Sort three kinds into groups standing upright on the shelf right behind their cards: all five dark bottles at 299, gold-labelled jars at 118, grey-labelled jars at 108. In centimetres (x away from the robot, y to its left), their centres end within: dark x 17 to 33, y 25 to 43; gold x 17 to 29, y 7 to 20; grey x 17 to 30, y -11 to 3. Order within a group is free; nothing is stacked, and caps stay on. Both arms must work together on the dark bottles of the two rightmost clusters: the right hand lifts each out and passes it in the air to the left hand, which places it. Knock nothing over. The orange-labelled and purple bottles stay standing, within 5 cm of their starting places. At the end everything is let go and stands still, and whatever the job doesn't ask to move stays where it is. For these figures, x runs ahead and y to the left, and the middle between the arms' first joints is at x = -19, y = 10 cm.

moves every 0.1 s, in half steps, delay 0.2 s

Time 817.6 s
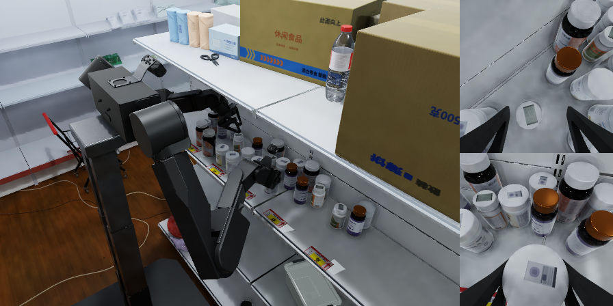C534 R537694500553561559575499434052e495679398 L508687573563577491489498401064e402663596

R451524553502486501490 L475502598503510502500
R468524533499492502490 L484498575503504502500
R482524521500496500490 L484504563503502502500
R485524517500496500490 L486506549502506501500
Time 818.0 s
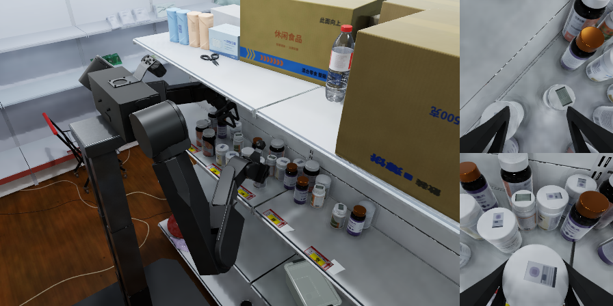C534 R527696509547561564581500441052e493684404 L504689587561578485477499403064e397656601

R482530514499494502490 L482508554502504501500
R483528513 L484506555502502501500
R487524508 L486504539
R485524507 L489506529502500501500
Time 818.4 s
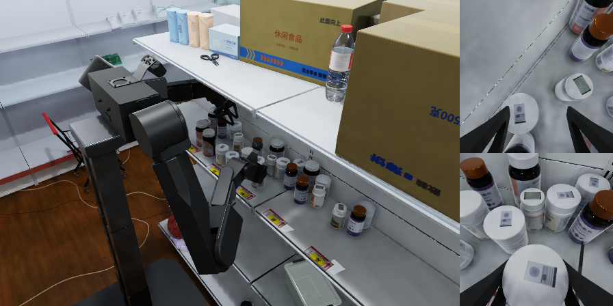C534 R526698512547559566582499443052e493685406 L503690594560578481471499404064e396653603

R485522507 L489506522
R485520507 L487508528503500502500
R485522507498496503490 L487508528
R485520507 L487506528502500501500
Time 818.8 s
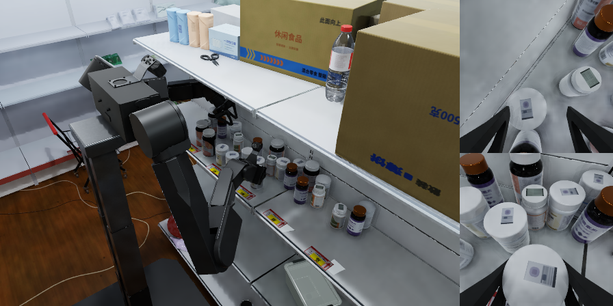C534 R525700512546559566582499443052e492685406 L502692596559578479468498405064e396652603

R486522505e485510504 L487508528
R489518504 L488504526
R492516504 L491500523
R499510502 L491496518
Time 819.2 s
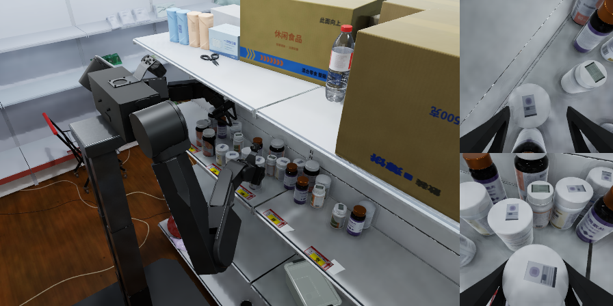C534 R524702513545560567583499445052e492686406 L501694597559578477467497406064e396652604

R499508502 L491496518
R499508502 L493496517
R498508503 L493496517
R496506502 L493496512
R497504500 L497496508
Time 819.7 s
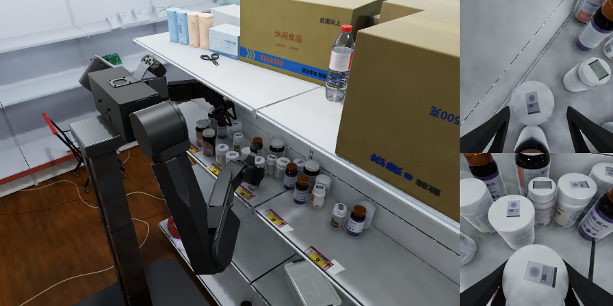C534 R523702513544560566583500445052e491686406 L501694599559578478468498405064e396651604

R498504499
hold
hold
hold
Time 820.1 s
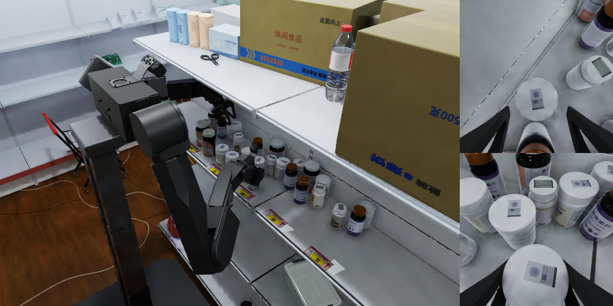C534 R523703514544560567583500444052e490686407 L500694600559578479468499405064e395651604

R500502500500500500526 L510508497500502500500
R498502499500500500526 L519516494
R500482500500500500524 L526522489
R500458500500500500506 L531524478
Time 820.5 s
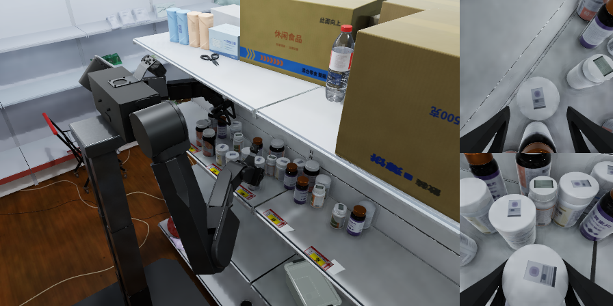C534 R523703514544560567583500444063e490686407 L500694601559579480468500405064e396651604

R504426505 L526520475
R507406510506500495500 L519518481
R524404511508502493500 L511510486
R532414507506502495500 L509506484
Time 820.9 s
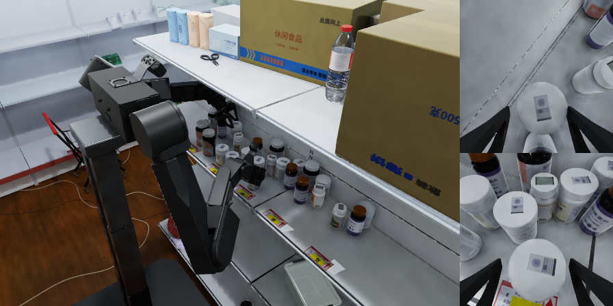C534 R522699512543564564583501444077e492686407 L503698601558579480468500405064e399652603

R548436493504504498488 L510504483
R557448483504504498488 L510504483
R568466465498506496493 L510504483
R569474464 L510502483
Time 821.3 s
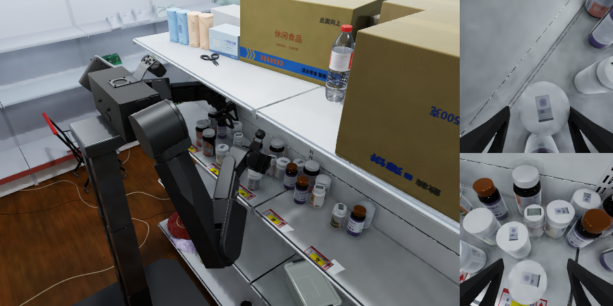C534 R528687512544563564582502442068e497684409 L503699601558579481469500405064e399652603

R570482465497504500500 L508502486
R574484460496506499500e519472474 L502502494
R576482461497506498500e518474476 L500502497500500500460
R573486462500506500500 L500500497500500500460
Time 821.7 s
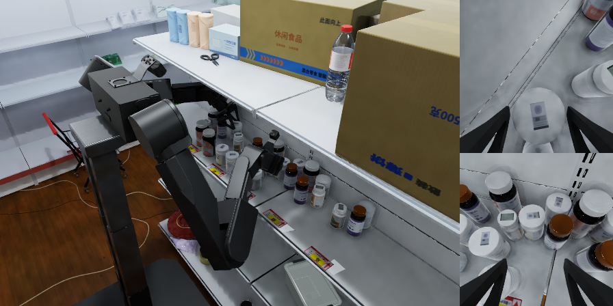C534 R539684505545564562580501441064e502678404 L504699599559578479468499405064e400653603

R574490460498506499500 L501500498500500500460
R575488459496506499500 L501498498500500500460
R574488460496506499500 L501498498500500500460
R576486461498506499500
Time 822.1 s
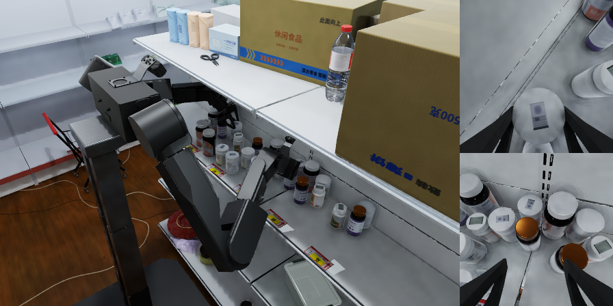C534 R551684498545566560579502439064e504673399 L504699599559578479468499405052e400653603

R574488460498506499500 L501482498
R575490459497506500500 L501464498
R574488460 L499450494
R577486460498506499500 L502434491
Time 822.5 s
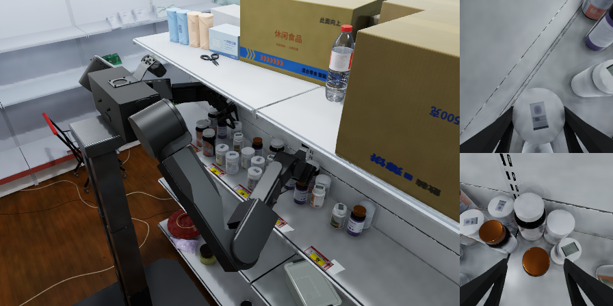C534 R563685491546568557578501437064e507668395 L504699599557579479468499405052e400652603

R575488459497508500500 L496426485502504494490
R574488460497506500500 L486426485503504492490
R574486460497506500500 L475428487505502494490
R576486457497508500500 L470430480502502494490
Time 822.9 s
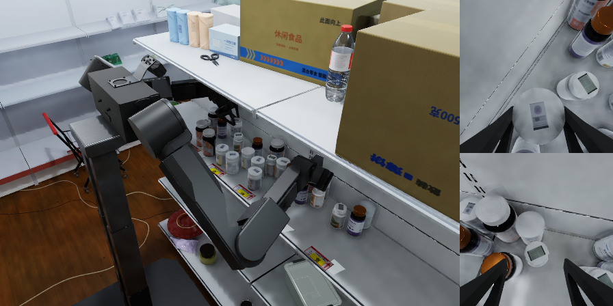C534 R575685484546570555576501435064e510663393 L504691594557579477465497406052e399651604

R575486459500506500500 L467434478501504496490
R574488457500506500500 L464440481
R573492455499508502500e520482510 L476460492
R572492456499508502500e522482511 L486478502e486500499
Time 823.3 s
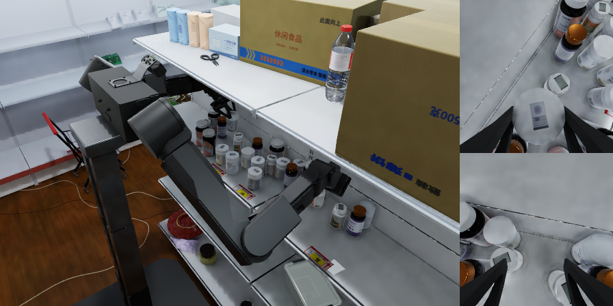C534 R588685477546571553575500434064e514658393 L500679589557578476464498407052e395649605

R572494456499508502500 L494492508
R566498461499508502500 L495494506
R547498470499508502500 L495494506
R532506474497508500500 L495494506
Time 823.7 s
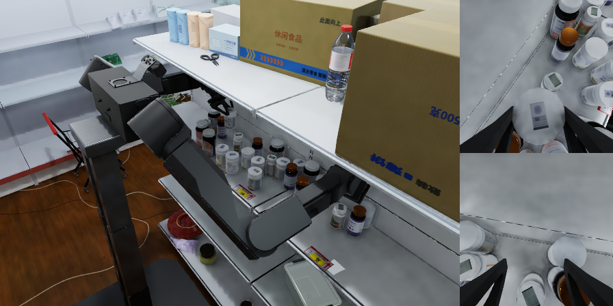C534 R600686469547573550573501431064e517656395 L498676588558578476464499407052e393648605

R524510481498506499500 L498496503
R524508481498506499500 L498498503
R521504485
R513502492498504499500 L498498503
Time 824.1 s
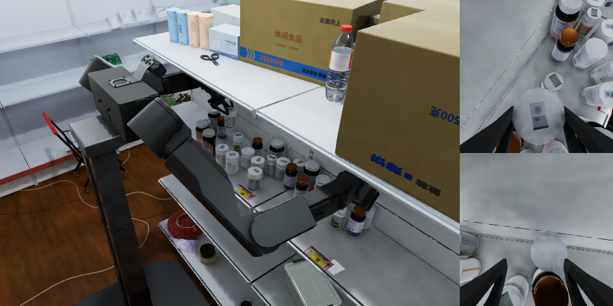C534 R605689464548574547569501428064e518654396 L498676588558578476464499407052e392648605

R508502496498506499500 L498498503
R506502499
R503504500501502498500
R504508498500504500500
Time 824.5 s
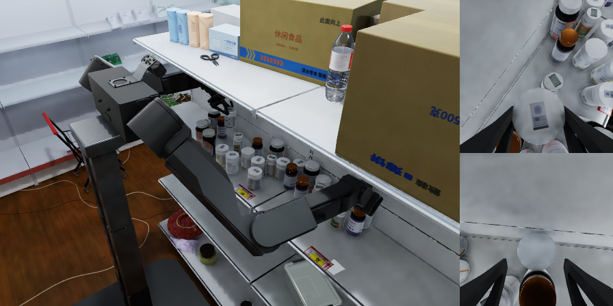C534 R608691461550574545566500425064e519654396 L498675588558578476464499407052e392648605

R501512498
R499510502
R497506500
hold
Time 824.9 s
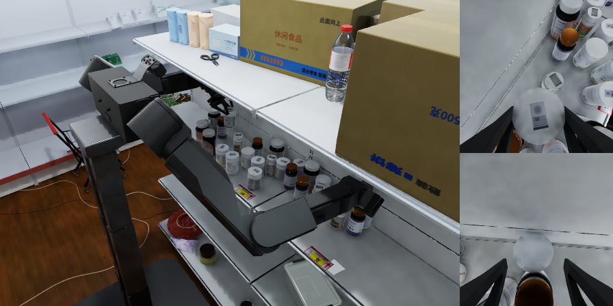C534 R608692461551574544565500424064e519655396 L497675589558578477464499407052e392648605

hold
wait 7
R508506509 L493486485501502498490
R518512516 L490472470500502497490
R520520520 L490468446498506493490
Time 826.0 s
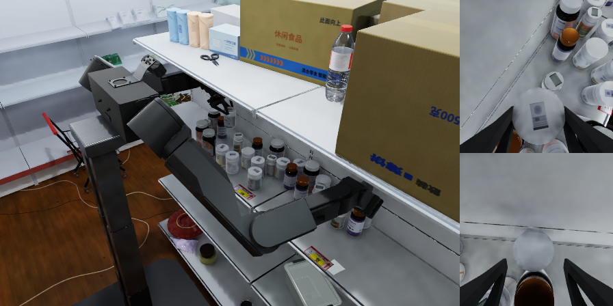C534 R608693460551574544565500424064e519655397 L497675589558578477464499407052e392648605

R523514519 L495476429498508493490
R516514509 L500492418496508495490
R512514504 L508496412498508493490
R507506500 L513502405498510493490
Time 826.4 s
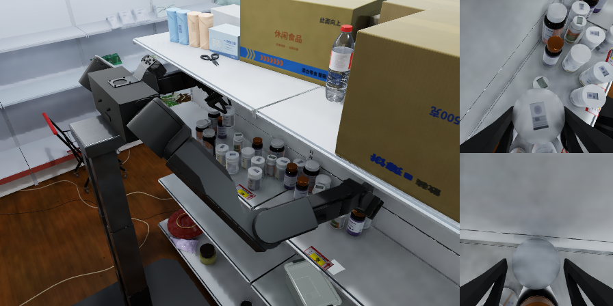C534 R611697464551574544565500424064e521656401 L495670581560576476463500407052e391649605

R508496503 L513502398496512495490
R506490505 L512506402497510498490
R505492504 L512506402497510498490
R505492504 L514508401497512498490
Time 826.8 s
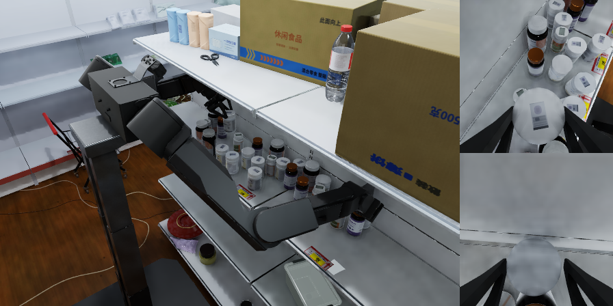C534 R611700463550575543565500424064e521656402 L497669567563574475462501408052e394653603

R505492504 L514506401495512496490
R505492504 L512508402495510496490
R503496502 L511508404497510498490
R502500501500502500460 L510506403497510500490
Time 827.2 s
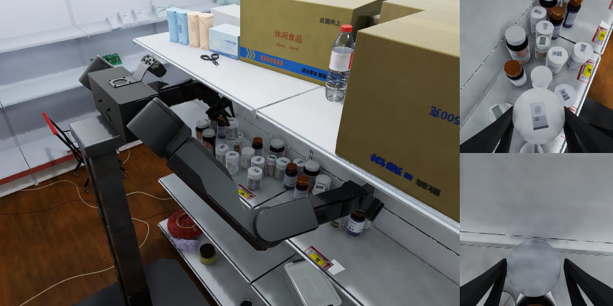C534 R612699464551574544565500424064e521656402 L499670553563572472459501409052e402659599

R501500498500502500460 L511502404498510499490
R500500500501500498460 L511502401497510498490
R500500500500500500460 L508504402497510500490e563512472
R500500497500502500460 L507512406498512503490e561506475
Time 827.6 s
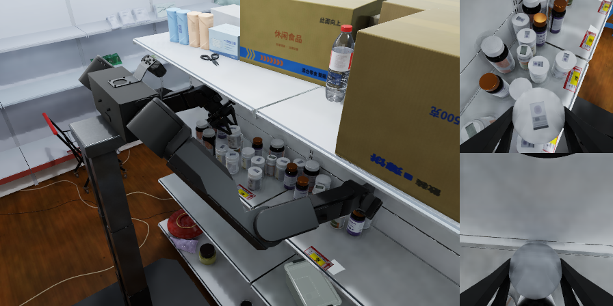C534 R612699464551574543565500424052e521656402 L502671538563572471457501410052e410664594

L507516416503512502490
R499488502 L512532437503508502490
R499476502 L506552445501508506490
R499464502 L507574470503504510490
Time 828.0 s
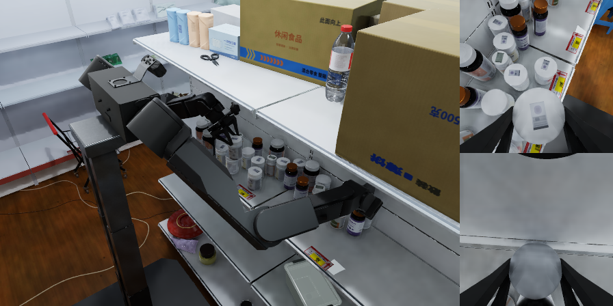C534 R612699464551574543564500423052e521656402 L503674524560573468453500412052e419667589

R502456501 L507586480503502512490e507510488
R503466500 L507556488501500508490e511500496
R503464500 L512546494502502507490
R500464503502498497490 L520544500
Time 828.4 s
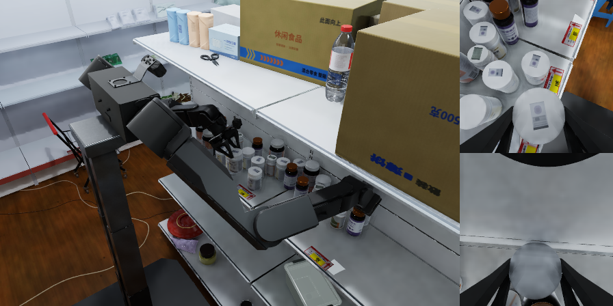C534 R611696465550575543565500424052e521656402 L503686519556577468451500413052e421670586

R500462507 L522550507504498505490
R504472501 L518544503502498507490
R506476499 L520532497
R506480499 L518526493
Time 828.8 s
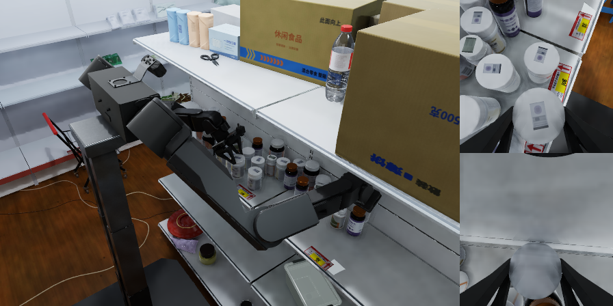C534 R610693466550575543566500425052e521655401 L506693521555578470452500412052e421670586

R506480499 L514522491
R504482498 L513518489
R505482496 L513516489
R505484496 L513518489
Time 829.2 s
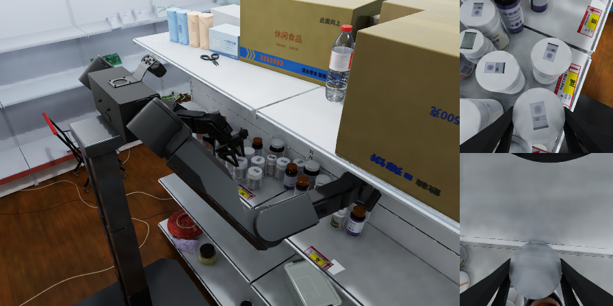C534 R610692466550575544566500425052e521655401 L508696522555578471452500412052e422670586

R504490498 L512518491
R502496501 L510516490
L507510488
L505506486
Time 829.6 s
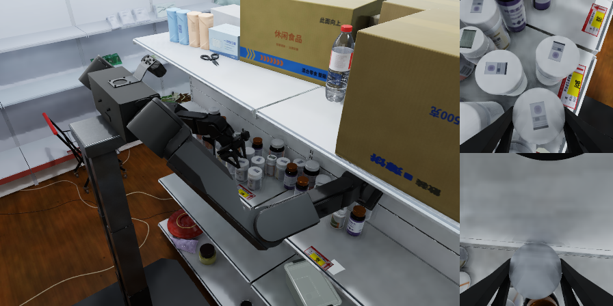C534 R611690466551574544566500425052e521655401 L510699523554579471452500412052e422670585

L503506485
L503506485
L503506485
L503506490
L501506496
